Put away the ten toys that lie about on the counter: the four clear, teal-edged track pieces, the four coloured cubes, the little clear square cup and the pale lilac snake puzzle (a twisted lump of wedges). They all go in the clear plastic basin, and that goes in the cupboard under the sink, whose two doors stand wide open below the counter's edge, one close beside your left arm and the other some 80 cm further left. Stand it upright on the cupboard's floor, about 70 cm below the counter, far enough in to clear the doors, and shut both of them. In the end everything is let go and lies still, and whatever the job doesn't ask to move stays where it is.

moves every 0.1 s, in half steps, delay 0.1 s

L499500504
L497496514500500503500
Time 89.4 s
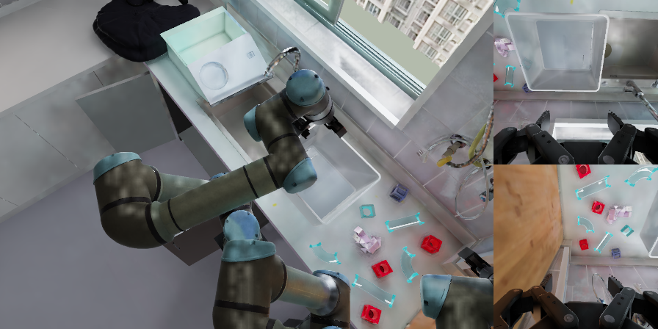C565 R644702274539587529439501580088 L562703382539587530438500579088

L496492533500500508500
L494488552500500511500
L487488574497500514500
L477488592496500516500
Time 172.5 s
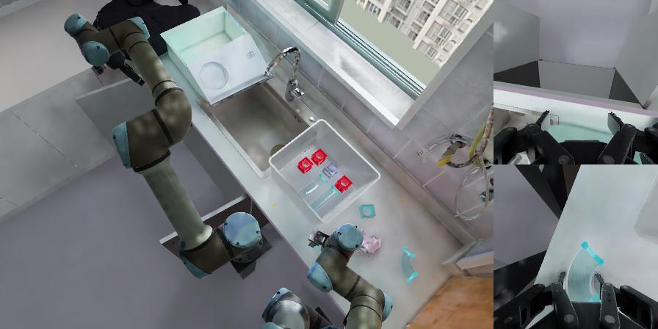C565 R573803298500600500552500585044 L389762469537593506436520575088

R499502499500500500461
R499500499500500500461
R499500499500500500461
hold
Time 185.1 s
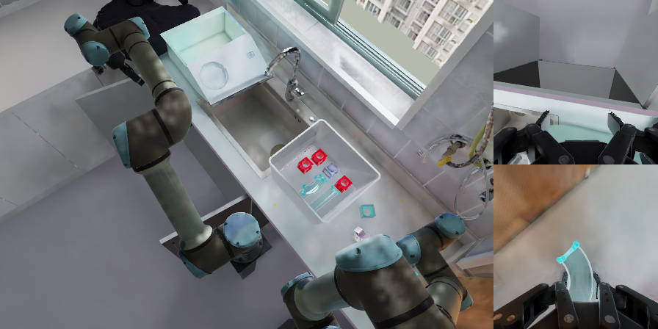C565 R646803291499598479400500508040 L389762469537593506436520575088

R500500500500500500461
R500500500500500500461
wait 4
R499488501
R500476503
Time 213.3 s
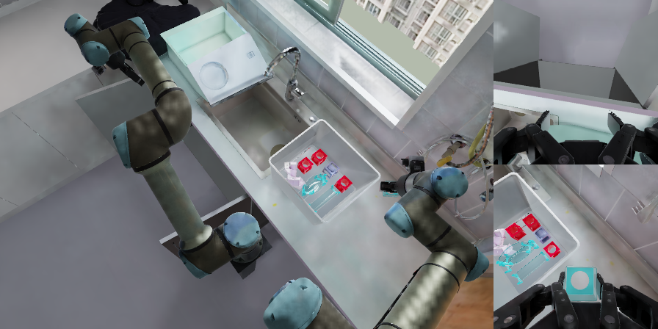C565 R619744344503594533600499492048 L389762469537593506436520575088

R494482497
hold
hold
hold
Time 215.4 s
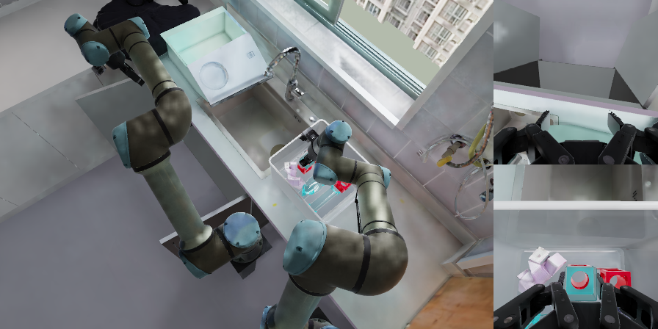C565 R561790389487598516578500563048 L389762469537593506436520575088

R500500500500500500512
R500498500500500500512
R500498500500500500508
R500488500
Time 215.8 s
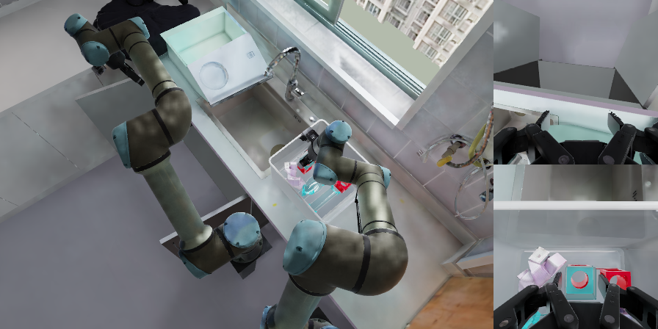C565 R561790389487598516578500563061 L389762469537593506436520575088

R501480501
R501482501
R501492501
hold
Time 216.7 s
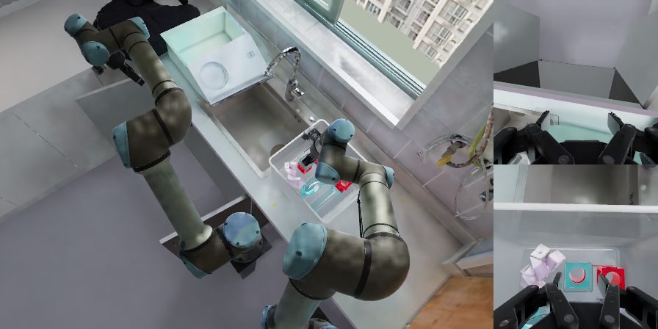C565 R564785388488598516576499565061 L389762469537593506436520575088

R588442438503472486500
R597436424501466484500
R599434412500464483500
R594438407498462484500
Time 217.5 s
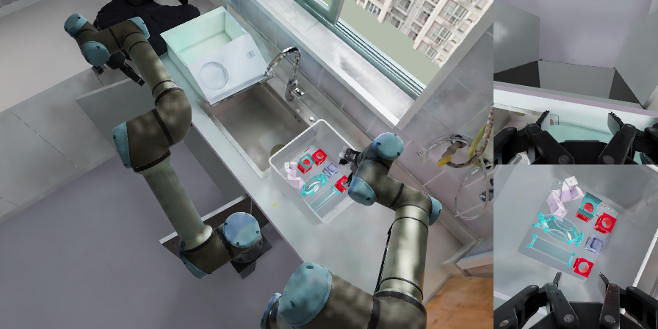C565 R595764360499599515543487589061 L389762469537593506436520575088

R525484460497486494500
R510494481500494497500
R503500494
hold
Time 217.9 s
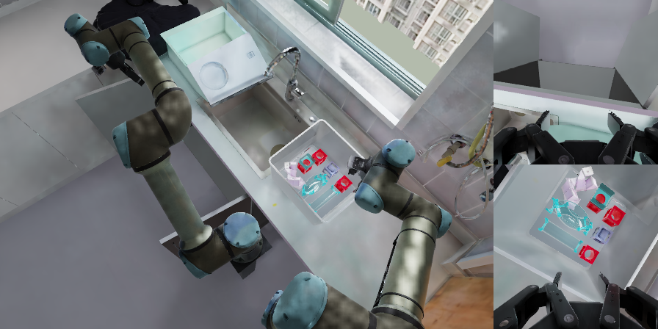C565 R599761353501599514535487593061 L389762469537593506436520575088

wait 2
R503500497500498500500
R511498494499494499500
R522496488500488497500
R534494483499482496500
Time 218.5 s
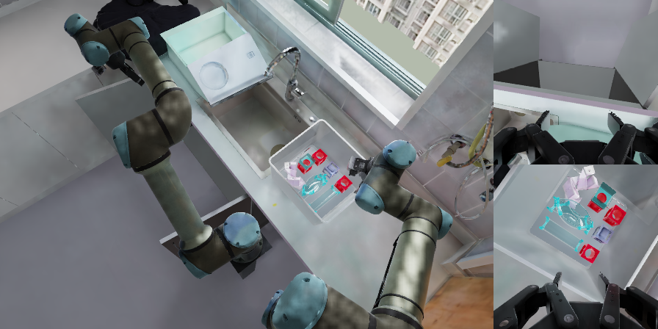C565 R600761353501599513533487594061 L389762469537593506436520575088

R544490475500478494500
R551488468498472493500
R560486461500468492500
R564486454498464490500
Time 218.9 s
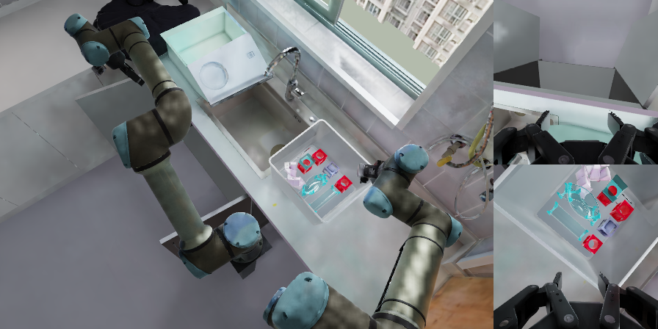C565 R609759348503599513518486597061 L389762469537593506436520575088

R566486450498462490500
R567484445497460489500
R567486443497460489500
R567484440496458490500
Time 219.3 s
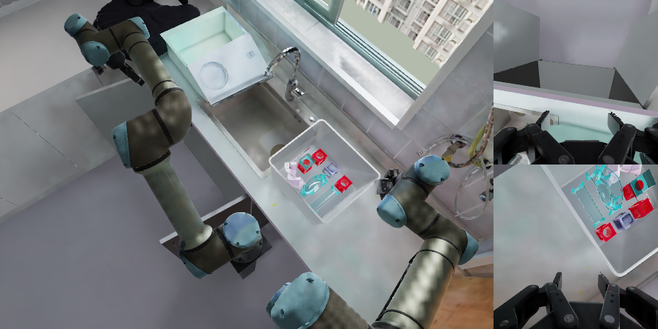C565 R621756339507599513493487599061 L389762469537593506436520575088

R566486438496458490500
R560486438494458489500
R556486440494462489500
R550486440493464490500
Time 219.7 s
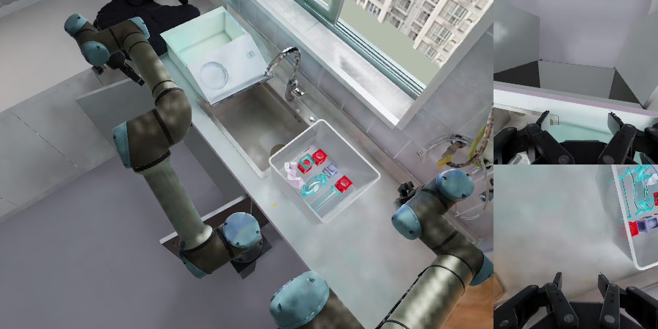C565 R632753328510599513467491594061 L389762469537593506436520575088

R545488443494466492500
R539490449494468492500
R532492456494472494500
R526494464496478496500
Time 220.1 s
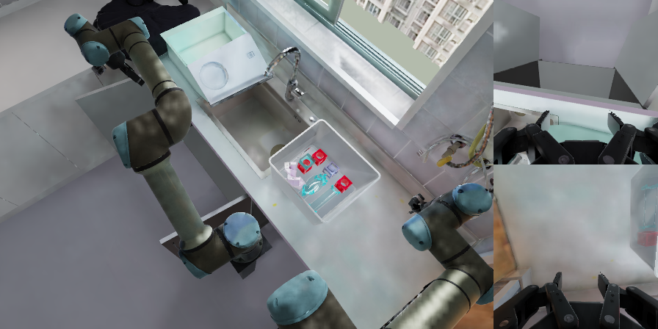C565 R641751317513598511446498584061 L389762469537593506436520575088

R517496472497484497500
R511496483497490497500
R504498493
hold
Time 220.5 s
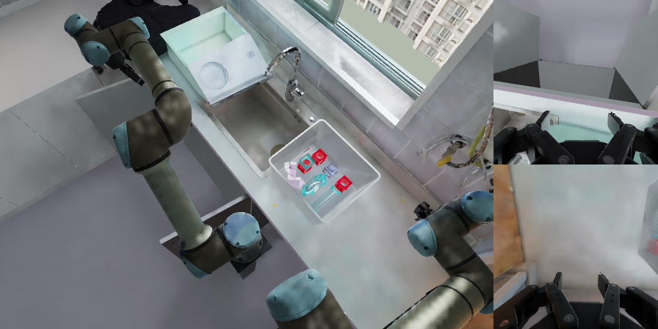C565 R644750313514598510440500580061 L389762469537593506436520575088

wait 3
L507498501
L526490508
L558478518
L592462526500502503500
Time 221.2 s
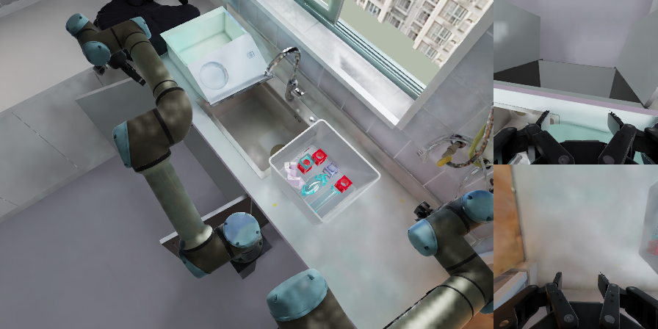C565 R644750313514599510439500579061 L391761470537593506437521574088

L623454528500502506500
L650446526502502507500
L676442520502500507500
L697440507502502507500
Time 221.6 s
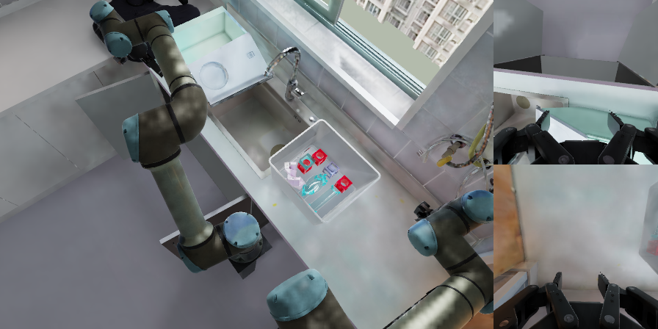C565 R644750313514599510439500579061 L414753475534594505437519575088

L712442492502502507500
L722446470503502506500
L726452449506500506500
L725458426506500506500
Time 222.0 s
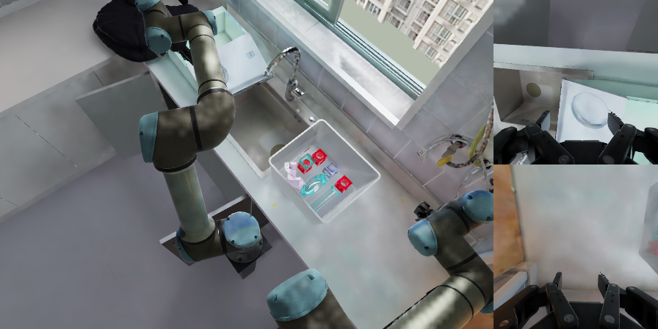C565 R644750313514599510439500579061 L453743472530595506437515576088

L718468405507500504500
L706480386507500501500
L689492369507500498500
L669504358507500498500
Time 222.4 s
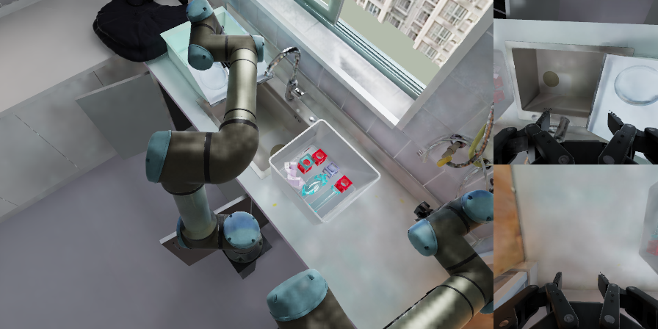C565 R644750313514599510439500579061 L492738455528595510436511576088

L649518350506500497500
L627528347507500496500
L604536350507500493500
L585542359506500491500
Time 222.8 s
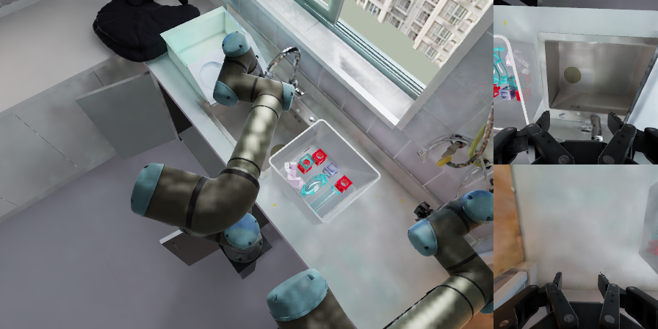C565 R644750313514599510439500579061 L519742427530594514437509577088

L566548369504500493500
L551550382503500491500
L537550396503500491500
L526546413501500493500
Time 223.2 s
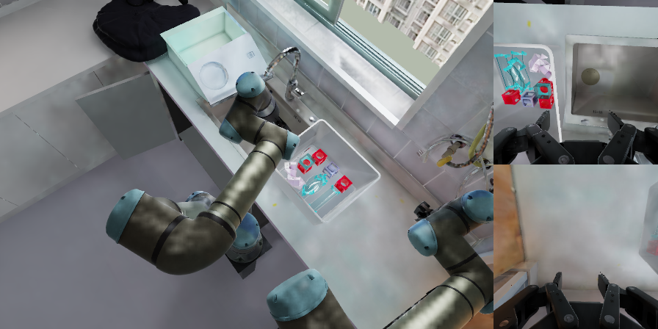C565 R644750313514599510439500579061 L531751404535592516437510577088

L519538432501500496500
L512530450501500496500
L508518472
L503508489
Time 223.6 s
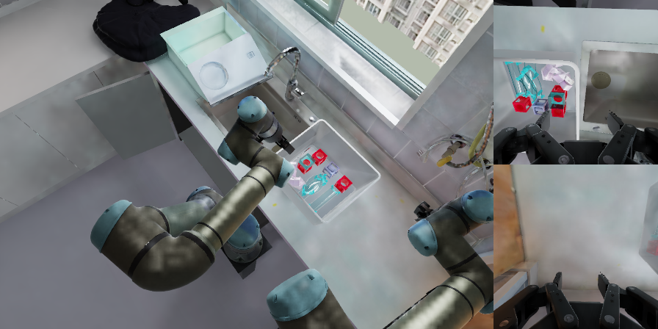C565 R644750313514599510439500579061 L534757392538591517438512577088

hold
hold
hold
hold
L503512500500500500460
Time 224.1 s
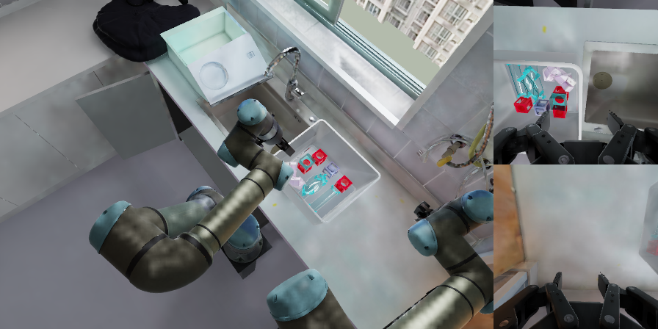C565 R644750313514599510439500579061 L534758391539591517438512577088

L506524503500500500460
L509532503500498500460
L509532503500498500470
L510532501500498500487
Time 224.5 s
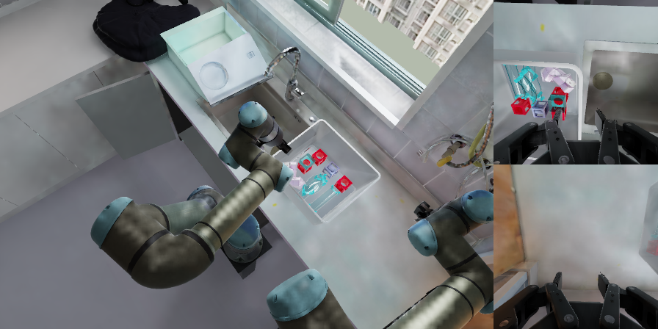C565 R644750313514599510439500579061 L535762392539591517437512577051

L509534503500498500493
L509530503
L510530504
L510528504
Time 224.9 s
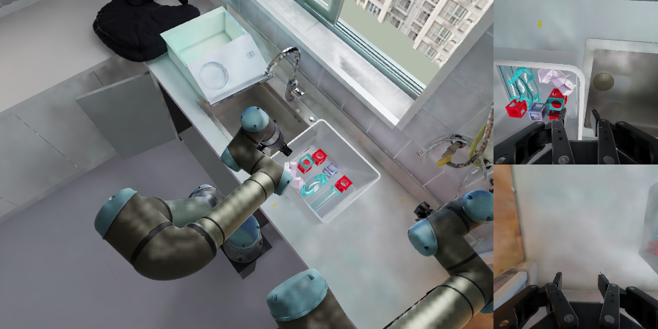C565 R644750313514599510439500579061 L537768392539590518436512576040

L511532506
L510532504
L513532504
L509522503
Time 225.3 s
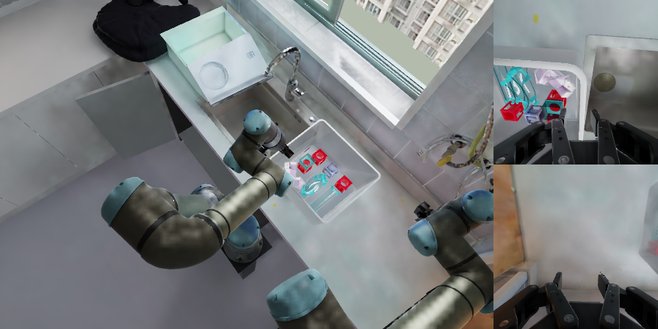C565 R644750313514599510439500579061 L539773393539591518436512576040

L506514503
L501508501
L503506500499500501460
L501504499499500501460
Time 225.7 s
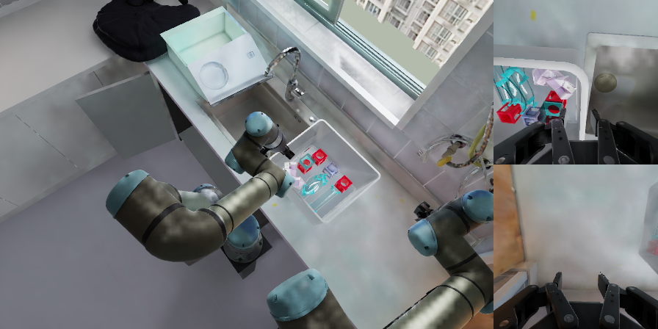C565 R644750313514599510439500579061 L540776393538591518436512576040

L500502500500500500461
L500500500500500500478
L500500500500500500494
hold
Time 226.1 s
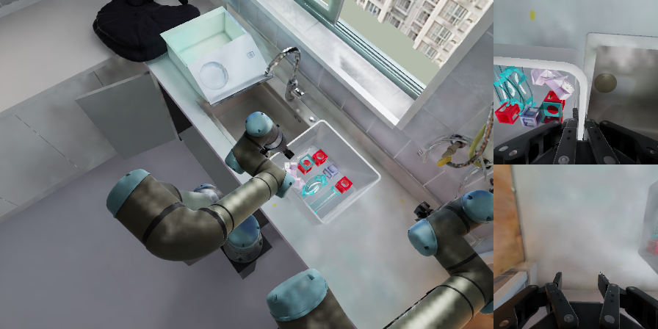C565 R644750313514599510439500579061 L540776393538591518436512576005

hold
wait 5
L500488500
L500476500
L501464501
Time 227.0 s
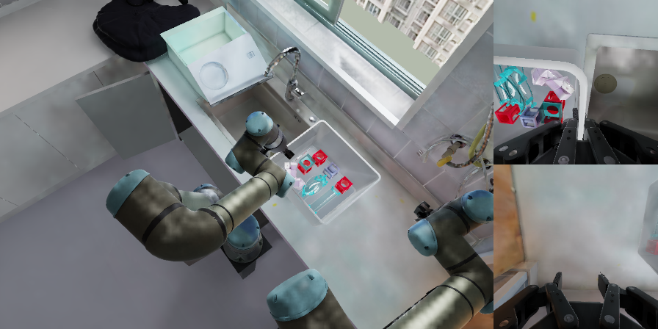C565 R644750313514599510439500579061 L539775393538591517436512576005

L503462503
L503472503
L503472503
L503470503
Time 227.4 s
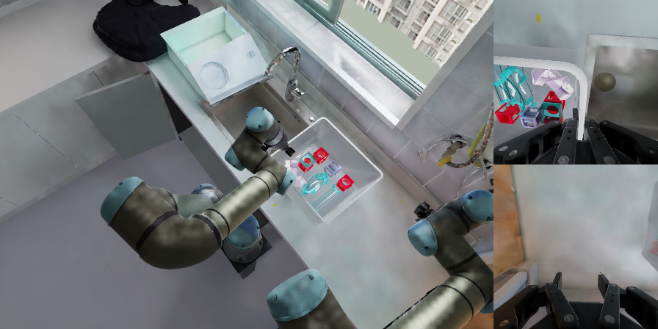C565 R644750313514599510439500579061 L539770393538591517436512576005

L503462503
L501464501
L501472501
L501484501
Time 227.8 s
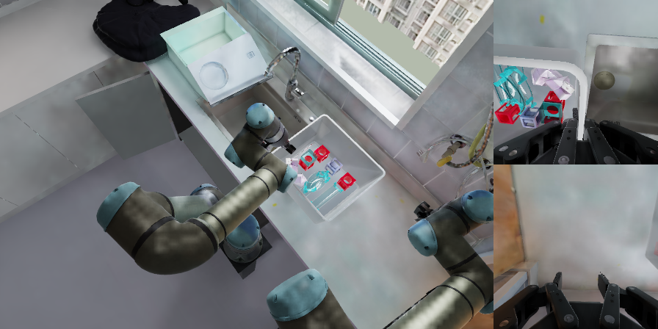C565 R644750313514599510439500579061 L539765393538591517436512576005

L501494501
L503496503
L503496503
L503496503
L501496501
L501496501
hold
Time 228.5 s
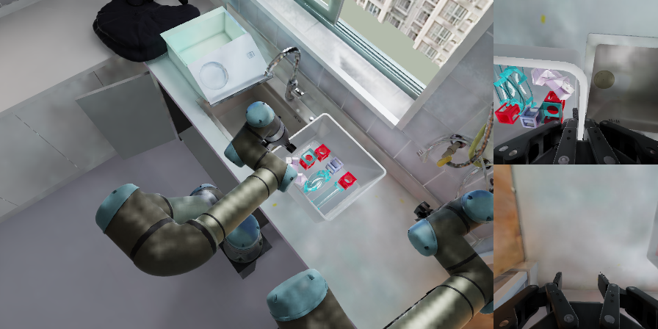C565 R644750313514599510439500579061 L540764393538591517436512576005

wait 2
L494496506
L475490514
L448480525500502503496
L418470532497502506496
L397460537497504506496
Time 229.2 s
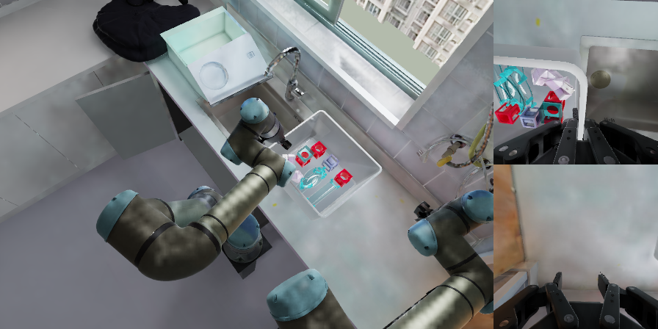C565 R644750313514599510439500579061 L534761396537591517437511577005

L377454534
L367448527
L364444516499502499496
L369442506
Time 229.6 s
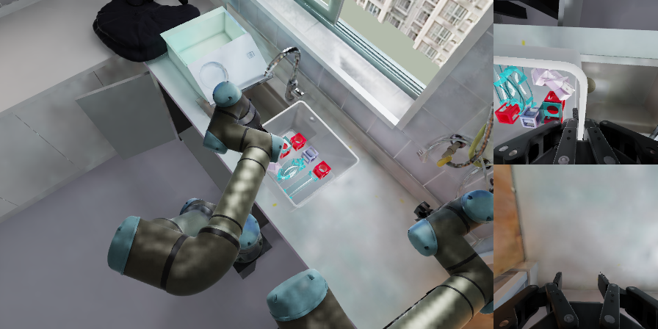C565 R644750313514599510439500579061 L512752402536592516438511577005

L378446496500502497496
L395452490501500496496
L419464488
L452478489501500496496
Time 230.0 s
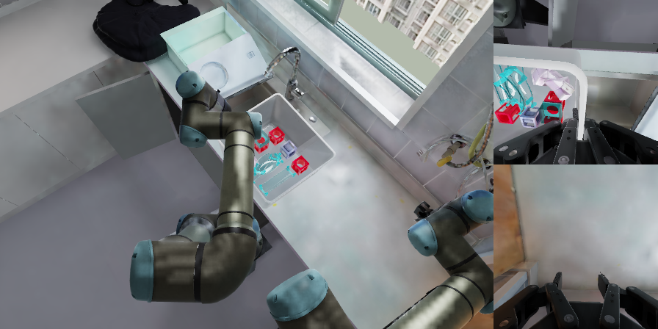C565 R644750313514599510439500579061 L490742402538591516438512578005

L479492493
L494498497
hold
hold
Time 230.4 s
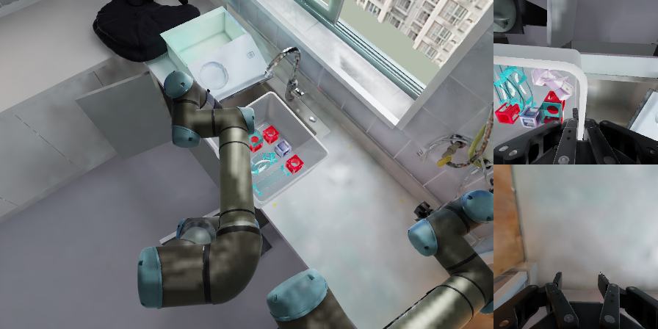C565 R644750313514599510439500579061 L486740401539591517439512578005

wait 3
L494502503
L472506514499502501496
L438512532499502504496
L402520544497502506496
L368530550499502504496
L338544546499504504496
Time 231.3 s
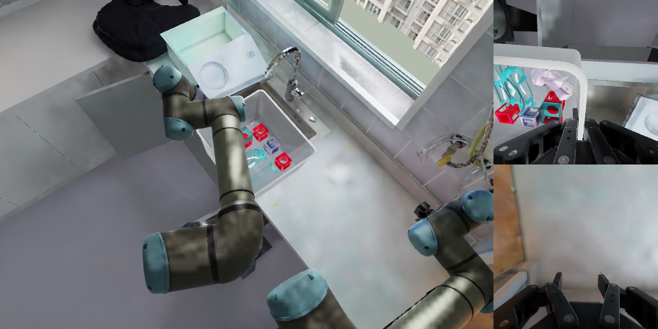C565 R644750313514599510439500579061 L470743408537592515439511579005

L312558538499506504496
L295570521497506503496
L284582501499506499496
L285592477499506496496
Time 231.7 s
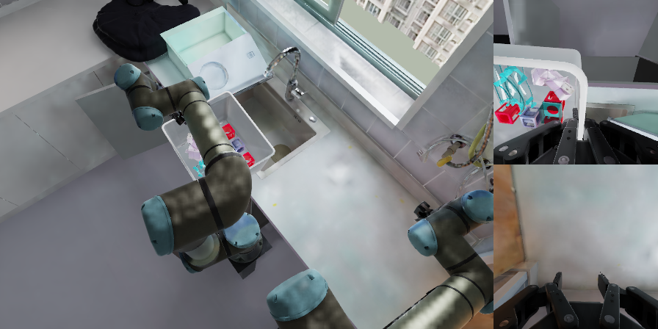C565 R644750313514599510439500579061 L439753413536592514442511580005

L296596457500506497496
L318592446501504496496
L349584440501504496496
L388568446
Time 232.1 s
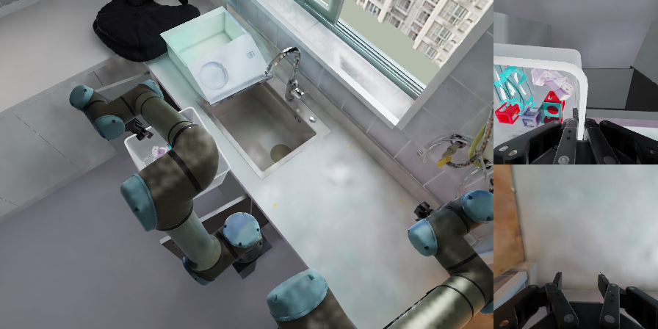C565 R644750313514599510439500579061 L403770406538591513444512582005

L433544463
L472520483
L493506496
hold
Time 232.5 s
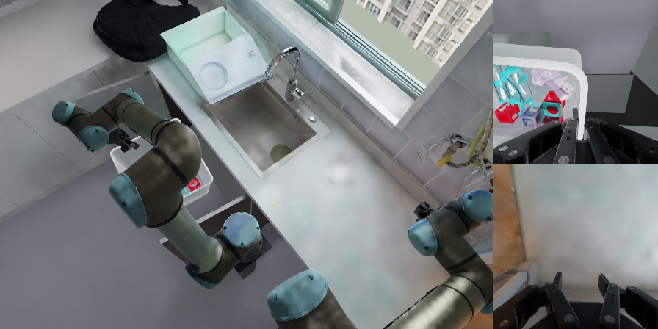C565 R644750313514599510439500579061 L391777400540591513445512583005

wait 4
L497512503501502499496
L494524503
L492532506
L492530506
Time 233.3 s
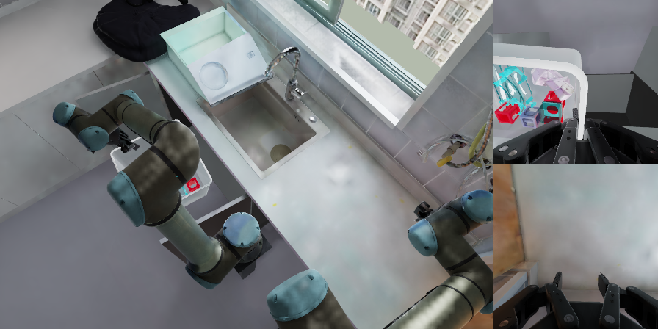C565 R644750313514599510439500579061 L391780400540591513446512583005

L494532506500502500496
L494532506
L493534504
L494534506499502499496
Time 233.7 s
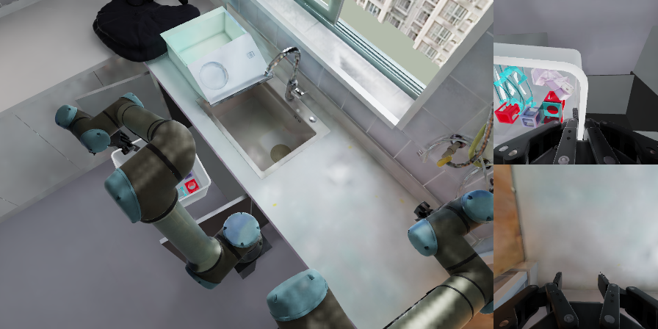C565 R644750313514599510439500579061 L389786401540591513447512584005

L497522503
L499520504
L497522506
L496532510
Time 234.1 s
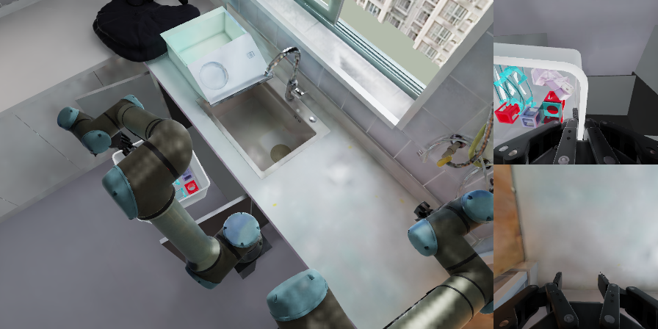C565 R644750313514599510439500579061 L388790402541591512448513584005

L497534509
L500534508
L500532508
L500532508
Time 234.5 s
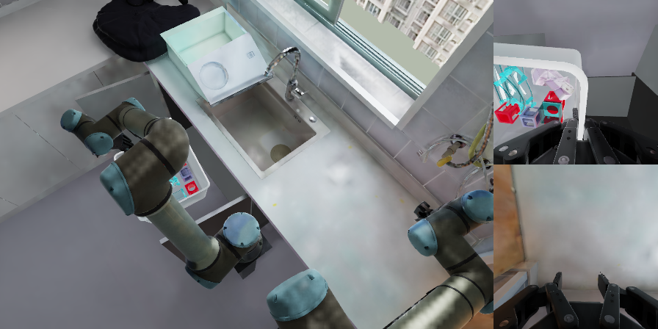C565 R644750313514599510439500579061 L388796404541591512448513584005

L500532508
L500522506
L502522507
L502524507
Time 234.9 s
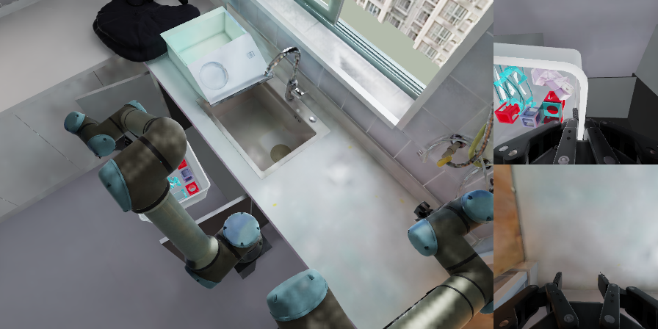C565 R644750313514599510439500579061 L387800405541591512448513584005

L503532511
L503532508
L503532511
L502532510
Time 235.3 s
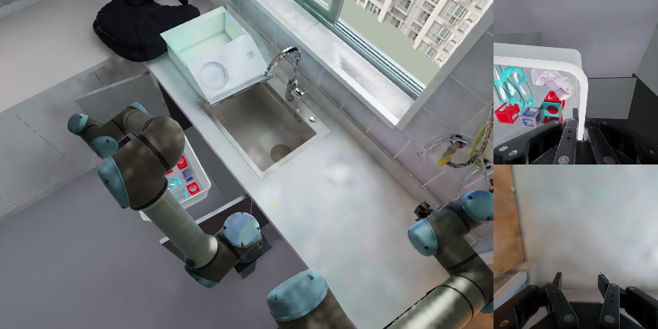C565 R644750313514599510439500579061 L387806407541591512448513584005

L503532511
L502532510
L503522506
L503522506
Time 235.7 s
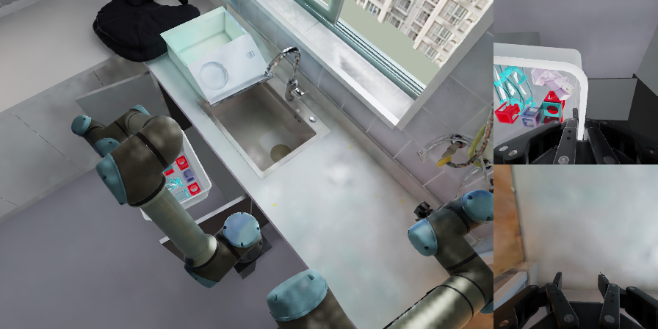C565 R644750313514599510439500579061 L387811409541591512448513584005

L503524508
L503532511
L503530511500498500496
L503530511
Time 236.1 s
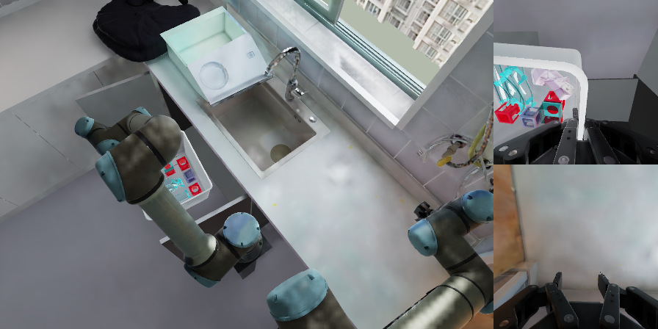C565 R644750313514599510439500579061 L388816410541591512448513584005

L503530511
L504532510
L503532511
L502522510
